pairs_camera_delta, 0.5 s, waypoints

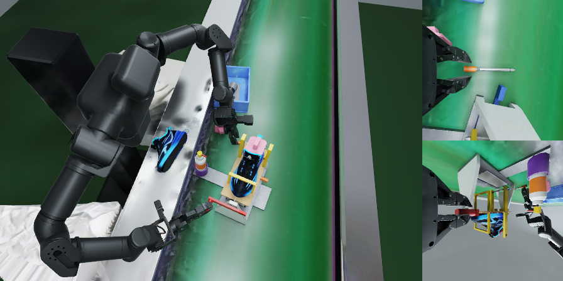R -8 265 1038, 87 -43 25, -1 -52 -85, 20. L 138 -2 1394, 31 53 79, -15 85 -51, 39. Camera 1197, -1 -52 -86

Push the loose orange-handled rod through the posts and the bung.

R: grip=-20 | L: position x=+6 y=+9 z=+14 rotation rx=+0.0 ry=+0.2 rz=-0.1 grip=+1
